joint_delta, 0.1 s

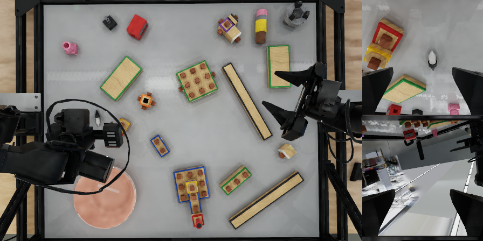R joints 2 13 2 3 27 19, 71 -219 173, 43 89 -15, -86 45 24, 80. L joints -19 88 42 -49 -23 -111, -9 240 49, 39 -7 -92, 1 100 -7, 80. Camera -5 -6 716, 1 1 -100, -1 -100 -1

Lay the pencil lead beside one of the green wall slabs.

L479567529469487421500
